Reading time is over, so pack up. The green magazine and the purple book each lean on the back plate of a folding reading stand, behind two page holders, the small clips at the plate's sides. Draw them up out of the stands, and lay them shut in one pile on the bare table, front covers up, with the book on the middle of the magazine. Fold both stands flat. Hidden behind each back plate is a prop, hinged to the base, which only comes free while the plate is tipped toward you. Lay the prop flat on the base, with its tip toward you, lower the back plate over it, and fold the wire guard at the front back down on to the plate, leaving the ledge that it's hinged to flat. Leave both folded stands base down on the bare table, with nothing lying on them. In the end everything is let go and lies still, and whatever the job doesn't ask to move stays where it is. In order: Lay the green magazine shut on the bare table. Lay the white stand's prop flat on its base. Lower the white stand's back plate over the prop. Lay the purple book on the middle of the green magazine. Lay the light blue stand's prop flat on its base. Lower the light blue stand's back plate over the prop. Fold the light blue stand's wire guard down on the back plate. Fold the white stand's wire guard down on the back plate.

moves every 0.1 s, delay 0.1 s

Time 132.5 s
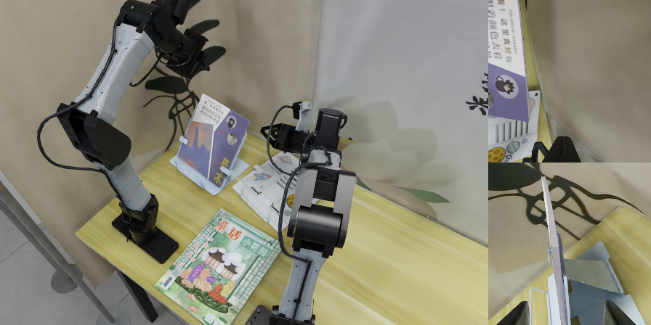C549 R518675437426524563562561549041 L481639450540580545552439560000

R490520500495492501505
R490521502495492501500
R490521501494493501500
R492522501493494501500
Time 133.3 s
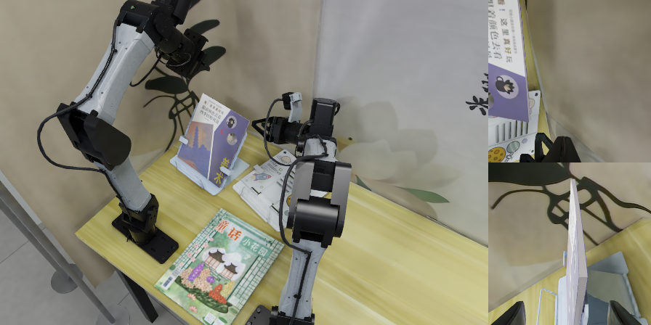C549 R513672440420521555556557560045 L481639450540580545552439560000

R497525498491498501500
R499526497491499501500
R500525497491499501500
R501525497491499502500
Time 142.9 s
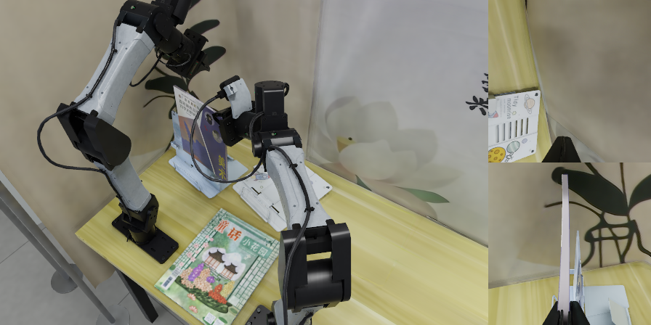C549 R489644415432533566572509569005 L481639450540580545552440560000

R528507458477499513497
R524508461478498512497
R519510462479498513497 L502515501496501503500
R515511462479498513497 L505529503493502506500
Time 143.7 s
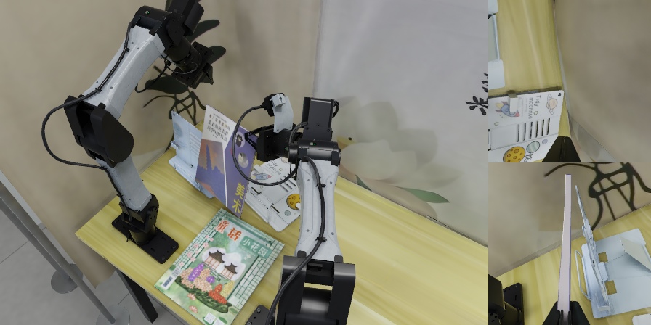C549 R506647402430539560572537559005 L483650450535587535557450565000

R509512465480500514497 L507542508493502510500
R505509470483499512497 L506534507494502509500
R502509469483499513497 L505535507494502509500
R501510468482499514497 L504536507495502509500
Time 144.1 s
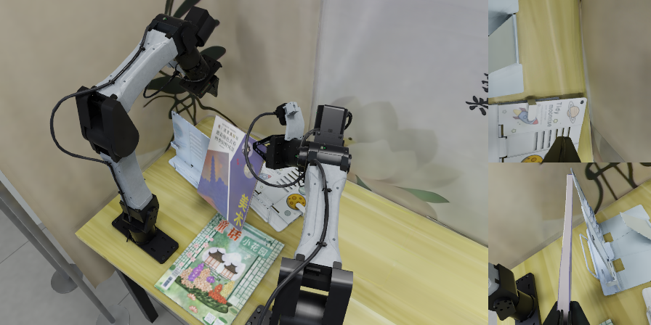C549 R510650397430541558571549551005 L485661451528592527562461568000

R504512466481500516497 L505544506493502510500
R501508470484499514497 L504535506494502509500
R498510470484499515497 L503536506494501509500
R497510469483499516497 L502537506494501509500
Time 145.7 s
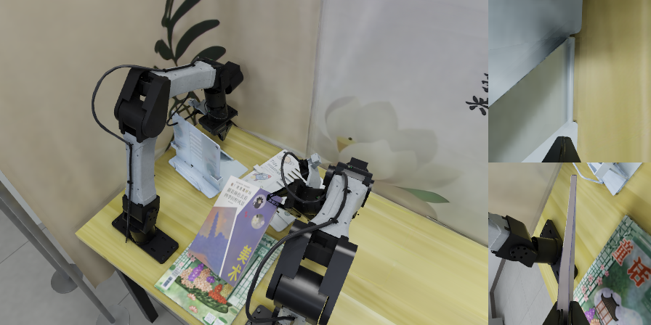C549 R519679380421546540554583511005 L486706452503600501570497571000

R486521482477502523497 L489522493499500504500
R486517483479502523497 L490520493499500504500
R487520485479503523497 L490517493499500503500
R488521487480503522497 L491515495
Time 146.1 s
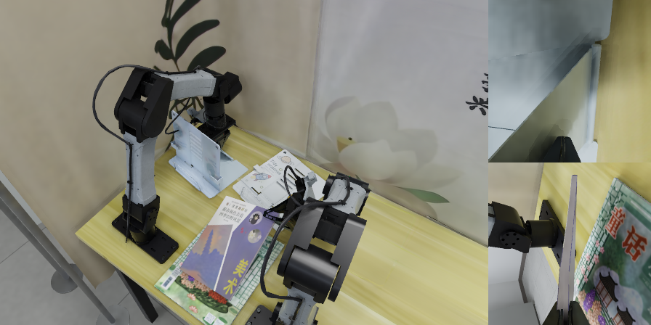C549 R517691377416544531546589498005 L485713450502600499570499571000

R489519488481503521497 L490514493
R491519489485504520497 L490514492499500503500
R492515491489504517497 L490513492499500503500
R493513492492504515497 L490513493499500503500
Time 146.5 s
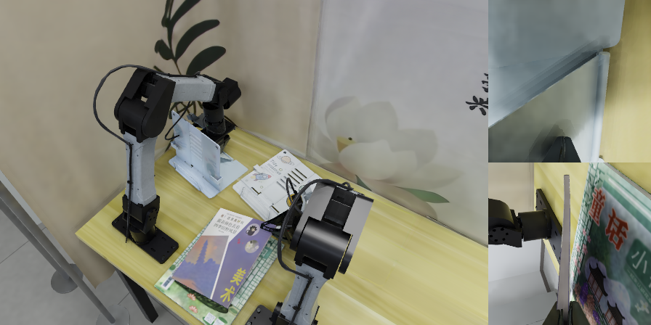C549 R516702375412539526537592488005 L484717449502600500570498571000

R494504493493504513497 L491509494499500503500
R495502494493504512497 L491509495499500503500
R496501494493504511497 L492509495499500503500
R496503493493504511497 L491510494499500503500
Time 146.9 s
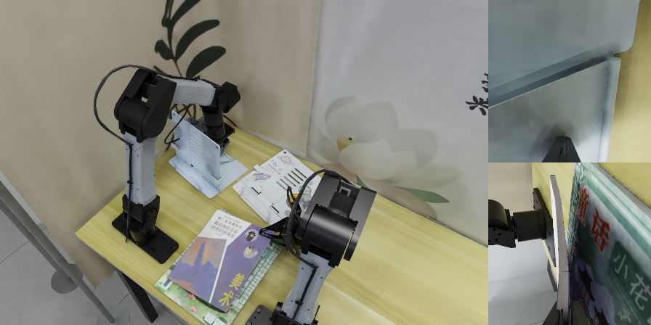C549 R515708375410535526533594488005 L484720448503600501570497571000

R496501493493504511497 L491510495498500503500
R496499493493503510497 L492509495498500504500
R496499493493503510497 L492509495498500504500
R496499493493503509497 L491511495498500504500
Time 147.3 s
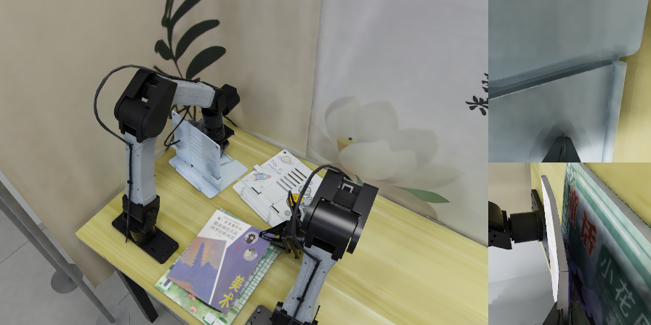C549 R515711375410534527532594489005 L484722448503600501570497571000

R496500493493503509497 L491513494497500504500
R496499493493503509496 L491513494497500504500
R496497492492503509496 L491511494497500504500
R496494492492503508496 L491510494497500505500
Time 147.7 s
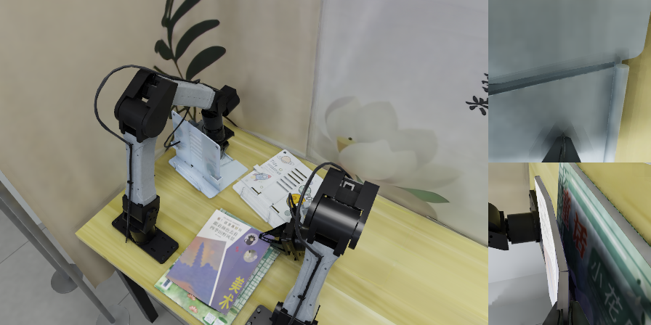C549 R515714375409532527531595489005 L484723448503600502570496571000

R496492492492503508496 L491509494497500505500
R496492492492503508496 L491509494497500505500
R496492492492503508496 L491508494497500505500
R496492493492502508496 L492507494497500504500
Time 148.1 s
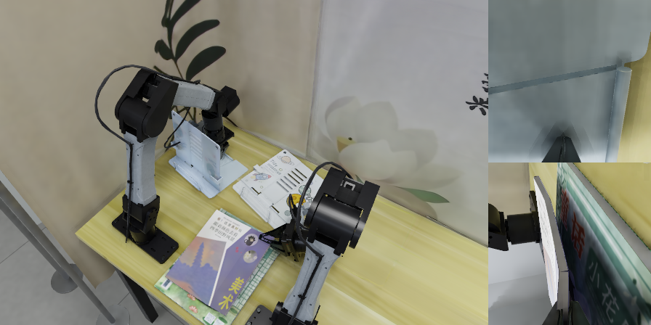C549 R515714374409532528530595489005 L484723448503600502570497571000

R496492494493501507496 L492507494497500504500
R496493494493501506496 L493507495497500504500
R497494495494500504496 L493507496498500503500
R497495496495500503496 L493507496498500503500
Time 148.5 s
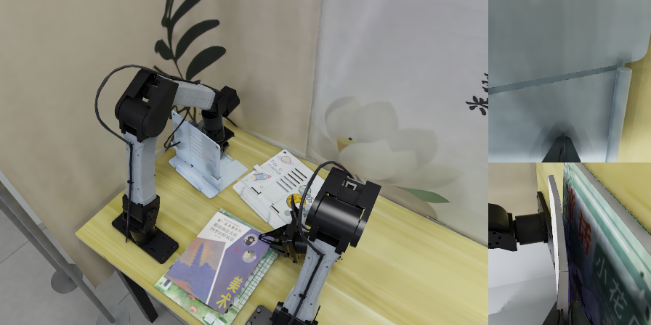C549 R515713374408528529525596486005 L484723448503600502570497571000

R498497496496500502496 L493507496498500503500
R499498498497500501497 L493507495498500503500
R499499499 L493507496498500503500
L493507496498500503500
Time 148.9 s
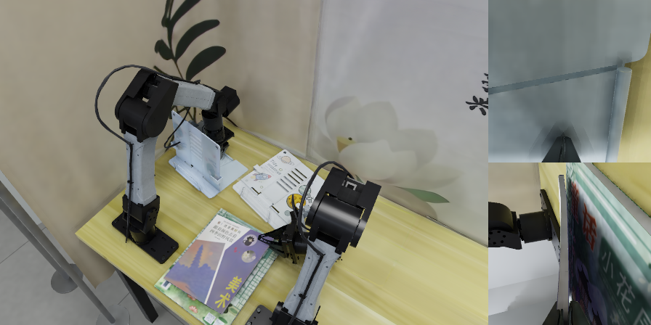C549 R515712373408528528524596484005 L484723448503600502570497571000

L493507496498500503500
L493507496498500503500
L493507495498500503500
R499499499497500498520 L494492496498500503500
R499499500495500496520 L495477497499500502500
R500499500495500493515 L496462498500500501500
R500500500498499492500 L500462502
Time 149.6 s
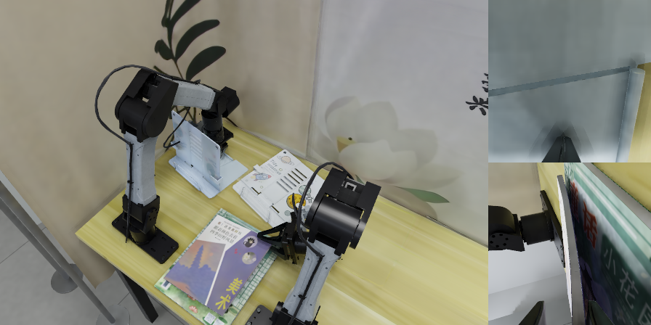C549 R515711373409530528524594477023 L482722447499600499570502571000

R500506500498498489506 L504451505504500496500
R501510500496498487506 L504445505505500495500
R502513501495498484500 L505438504505500494500
R503512502497498486500 L504448503505500495500
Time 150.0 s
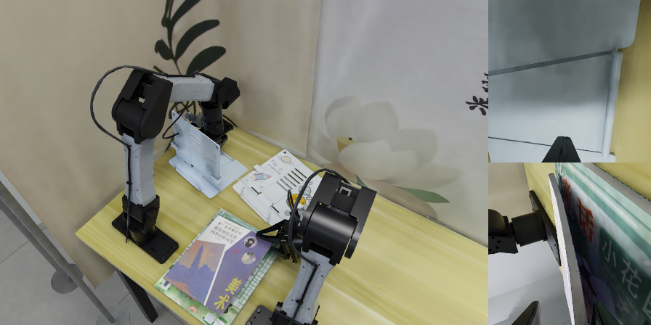C549 R514711372411537525530591472029 L483713448500600500570500571000

R504512502496498485506 L503448501505500494500
R505513501495498484506 L503447499506500493500
R506512501495498482500 L504440500508500491500
R506510502498498485500 L505447501508500491500
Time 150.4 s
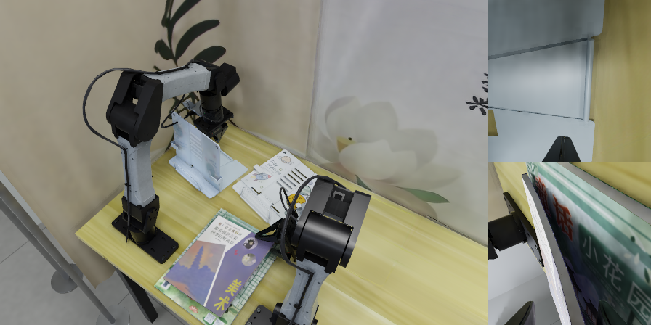C549 R514713371415549520540585464034 L484702449503600504570495571000

R508510502497499485500 L505446499508500490500
R509510502497499484500 L505446498507500490500
R510509502496498483500 L506440499508501488500
R510507504499498485500 L506447499507501489500
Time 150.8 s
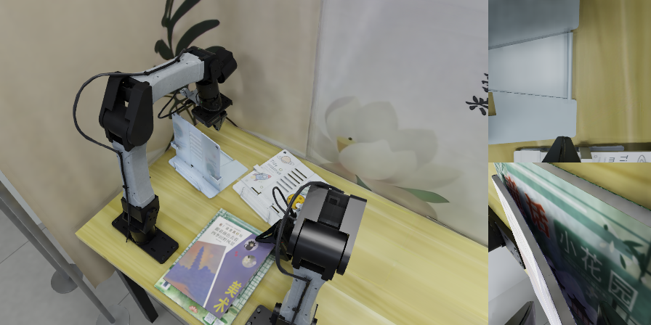C549 R515715369422561514550575457034 L484689450508599511570487571000

R515506502502498489500 L499448492509505490500
R520504498504498492500 L493449486509510491500
R521503498505498494500 L492450485509511491500
R525502495506497494500 L487455481511516493500
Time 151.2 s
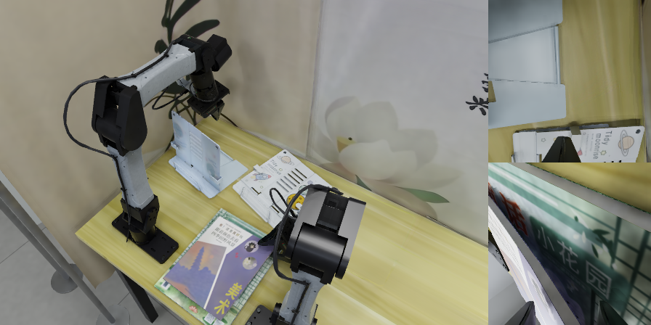C549 R518716368425565512554571454034 L483680449513598516572480567000

R527502492506496495500 L483464477511521495500
R523488493506496495505 L481474474509522497500
R517474495506495495505 L481482474508521499500
R511463497506494495500 L484487477507520499500
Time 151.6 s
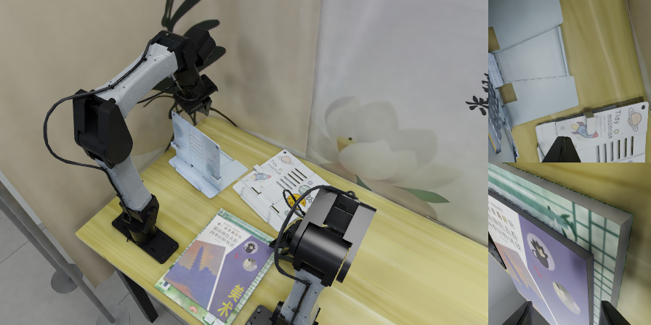C549 R525713365426565515553571453038 L477672443517596522581474552000

R508470498506494495500 L491489483505516498500
R500473505511493493500 L488488481506518498500
R493476512516492490500 L484487478508521499500
R490478521522492487500 L477487471509525500500
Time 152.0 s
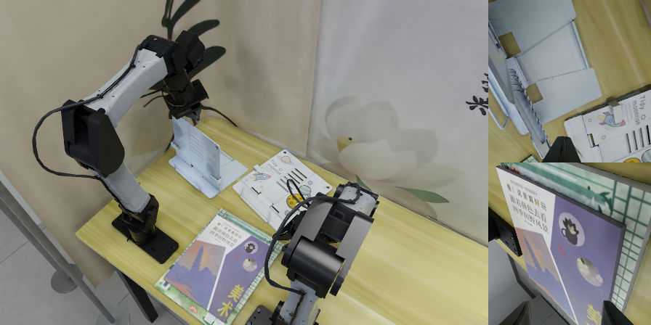C549 R525703366427566516556572459039 L471672438517596522589476538000

R488481529527493486500 L476485469511527500500
R489486535528494486500 L476486469511529500500
R489489539529495487500 L478489469510530500500
R489489540530495487500 L488490478507523499500
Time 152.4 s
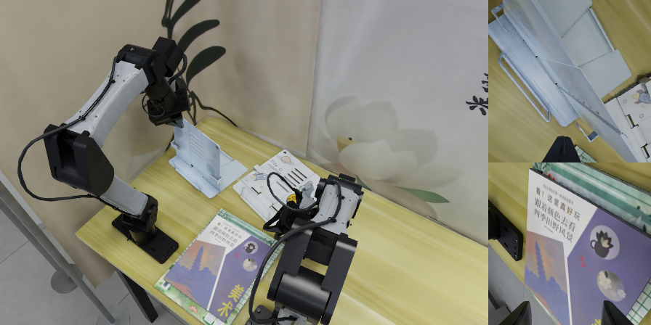C549 R519696370433571523567571479039 L461671430519595524596477516000

R489488542531496487500 L498491485505517498500
R490486544532496487500 L506492492504511496500
R490486546533496486500 L506492496504507496500
R492485547534496485500 L506491497504504495500
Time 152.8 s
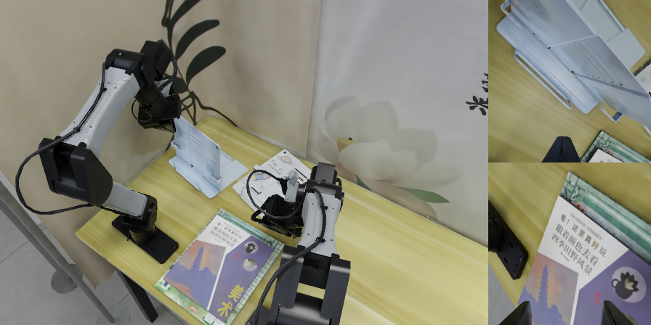C549 R512693377437569535574567501039 L457671426520595523598480501000

R492483548535497484500 L506490497504503495500
R492480549536497484500 L505491498503502495500
R491477550537497484500 L504492499503501496500
R491474551538498485500 L502495501
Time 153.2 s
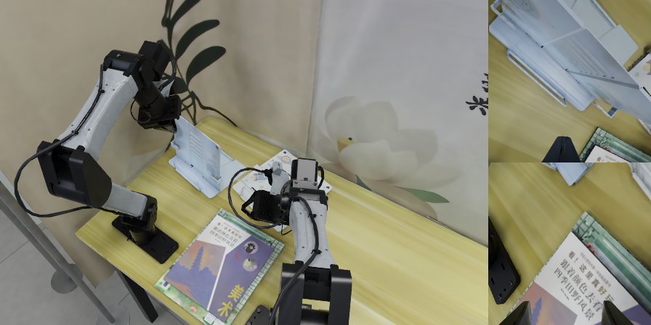C549 R507691384441567545580558518039 L459670425523594524597477498000

R491472551538498485500 L501496502
R490469551539498486500 L501497502
R489467551540497486500 L500497502
R488467550540497486500 L500497502
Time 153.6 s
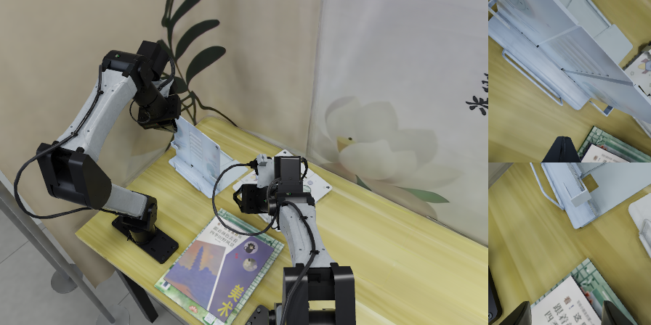C549 R501688392445561557583543535039 L459669425525594524597475498000

R488468549540497486500 L500497502
R493470541533499489500 L500498502
R494473539528500492500
R494476537524501494500
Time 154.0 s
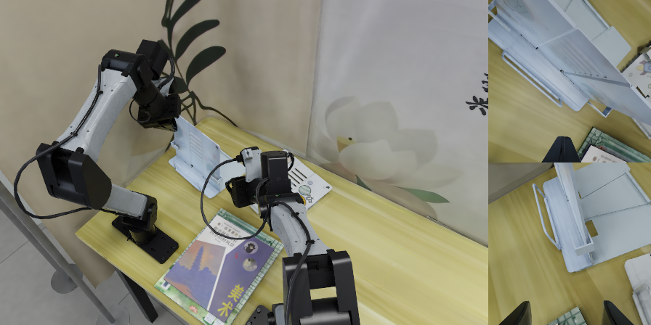C549 R497686400447553566584526547039 L459669425525594525597475498000

R492480535521501495500
R492478533520501496500
R494474531520501497500
R494471531520501497500
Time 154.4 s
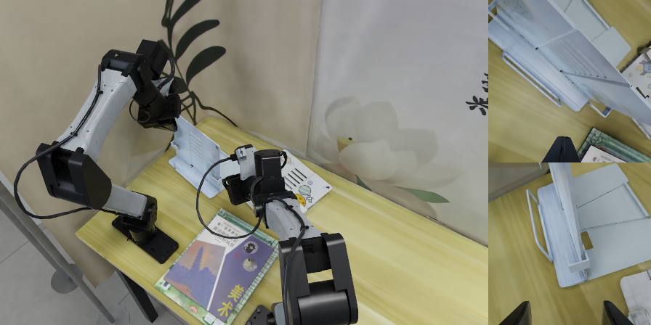C549 R494689404448553567585521549039 L459669425525593525597475498000

R494469530520501498500
R494469530520501498500
R494470529519501498500
R495470527519502498500
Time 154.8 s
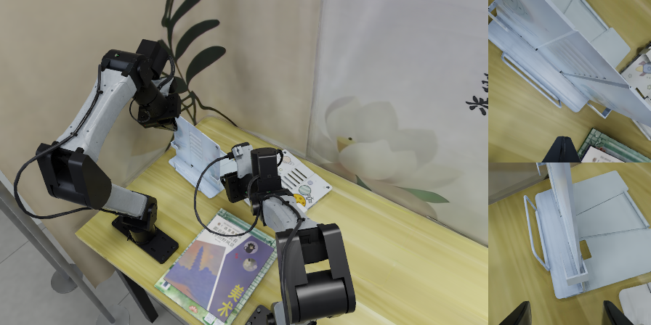C549 R493689407448551568585518550039 L459668426525593526597475497000

R496470525518502499500
R498469522518502499500
R499470521517502499500
R499471520516501499500
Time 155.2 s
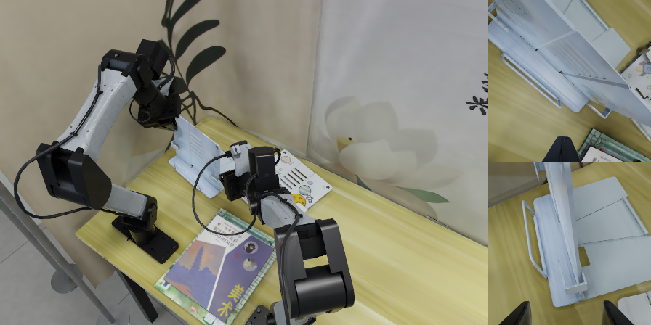C549 R492689408449550570585517550039 L459668426525593526597475497000

R498471520516501499500
R498473518515501500500
R498477514513501500500
R499482510510501501500
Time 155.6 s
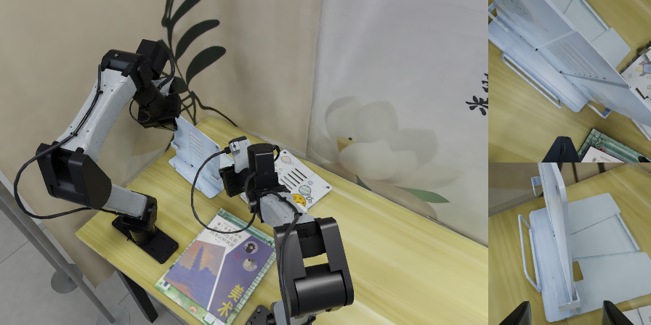C549 R492686411450546573585512551039 L459668426525593526597475497000

R499487507507500501500
R500491505504500501500
R500495503
R500498501
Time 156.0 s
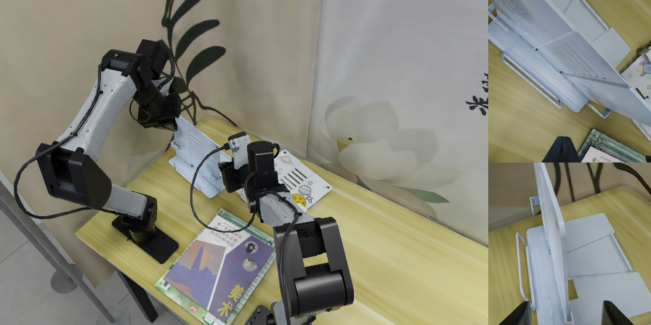C549 R492682413450541576585509551039 L459668426525593526597475497000

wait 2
R501502499
R500502499
R500502499
hold
R501502499
hold
R500502499
R495515503
R491529508
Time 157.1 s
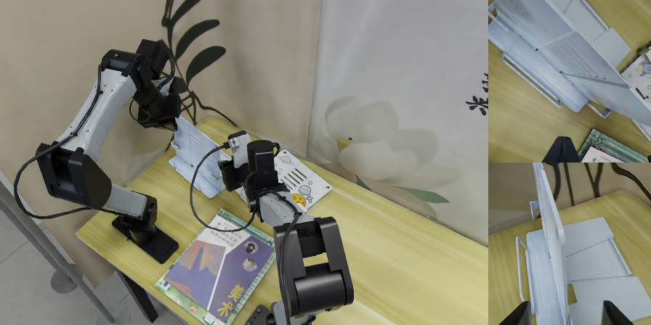C549 R491682413450540577585509551039 L459668426525593526597475497000

R492528507
R488527511501501501495
R486520516503501501495
R483517525503501503490
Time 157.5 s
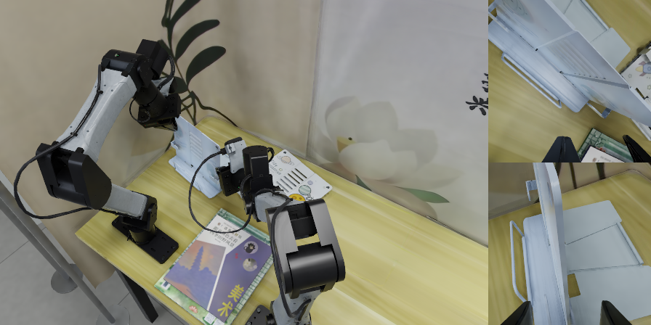C549 R488692416449543575585510552036 L459668426525593526597475497000

R482513530502502504493
R491498530502504511490
R499489525501505518493
R508489519498507523495
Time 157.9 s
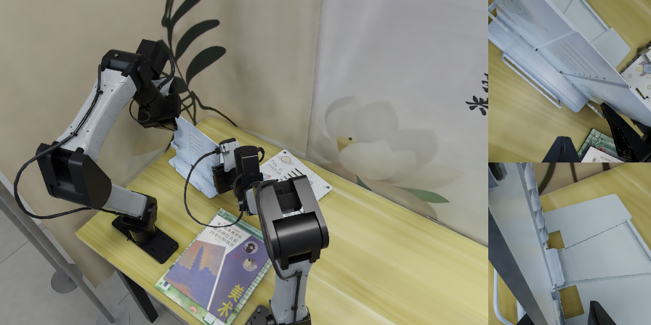C549 R484699424449543574585515550024 L459668426525593526597475497000

R511492518496507526500
R514494520496508527500
R514494520496509527500
R512495519497510527500
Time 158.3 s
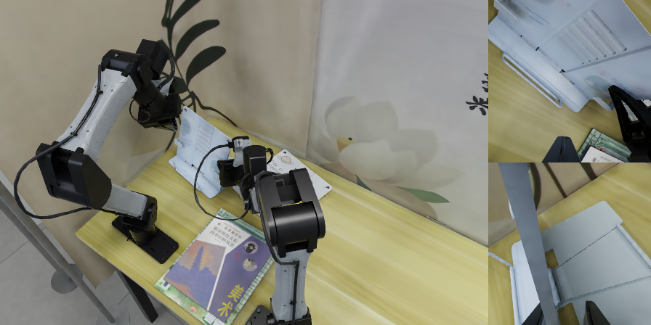C549 R489701429447537576584537540021 L459668426525593526597475497000

R511495518498511527500
R511497517497512526500
R512497517497513525500
R512498516493514520506
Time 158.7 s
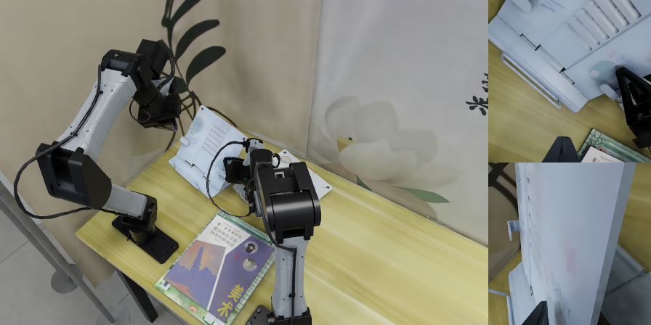C549 R493704434449530581575561524021 L459668426525593526597475497000

R512500516488515516506
R511503515484515511508
R512508514481515508505
R512513511478515505508
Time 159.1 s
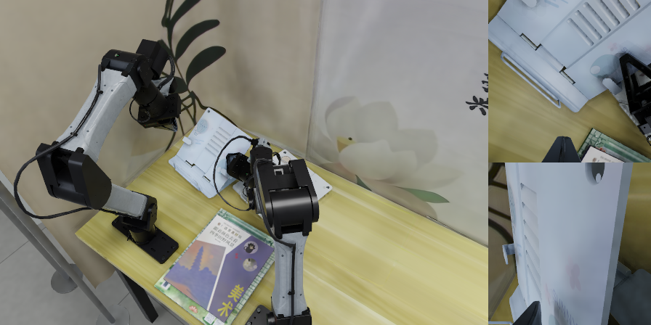C549 R496706438455534583569572508029 L459668426525593526597475497000

R512515508477515503506
R509511504483511502500
R507511501483510499506
R505510500482509498506
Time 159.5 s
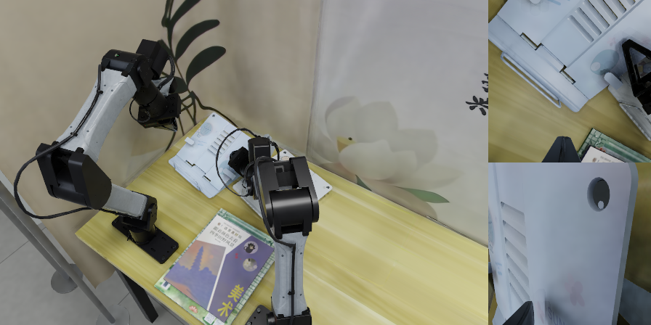C549 R500711441465551579566573482038 L459668426525593526597475497000

R502507500485508497500
R501507499484507496507
R501510498483507495507
R502510498484506495500
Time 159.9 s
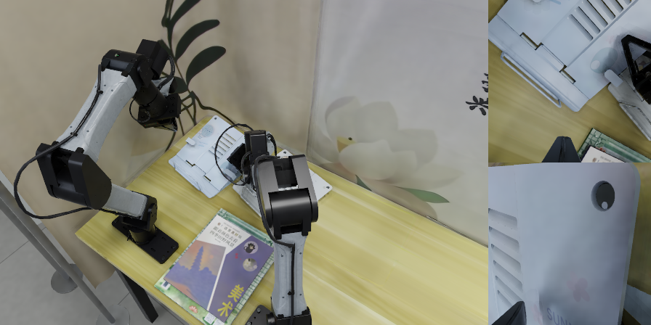C549 R500712442471562573566568468046 L459668426525593526597475497000

R502514497482506494508
R501516496479507493508
R500514495482505494500
R500511493488503495500
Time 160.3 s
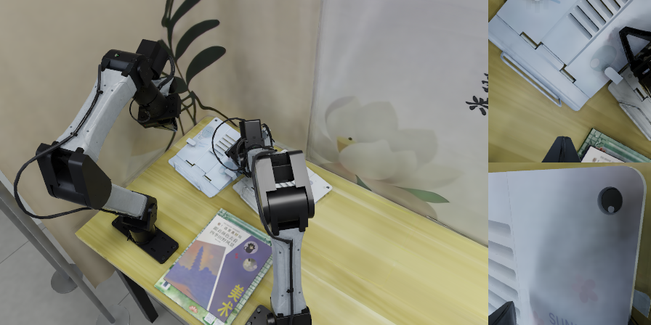C549 R501714444479576562567557452055 L459668426525593526597475497000

R501509490493502497500
R500507492496501498500
R498504496
R497502498
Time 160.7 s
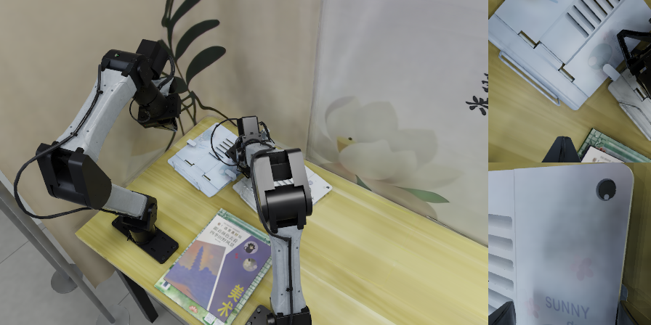C549 R502716442482580558567553448056 L459668426525593526597475497000

R497501499
R497501499
R498501499
R498501499
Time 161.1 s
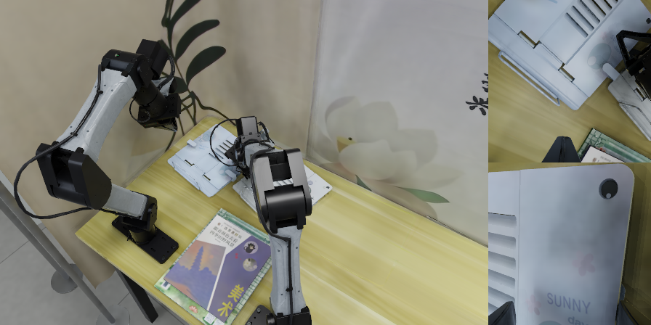C549 R501716442483580558567552448056 L459668426525593526597475497000

R498501499
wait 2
R501496493 L498513498499507504500
R503491488 L496526497498514507500
R505477483499500500489 L495534496497518509500
R508459482500500500489 L494535496497519509500
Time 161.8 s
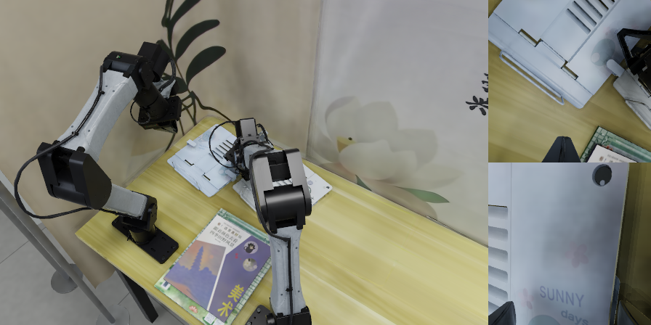C549 R501718439482582555568551447051 L458673425523595522597479490000

R509445483502501500494 L495530498499519508500
R511450473496502498488 L495532498499521508500
R513463463489503495488 L495535497499522509500
R512478465487504495493 L496530497499519507500
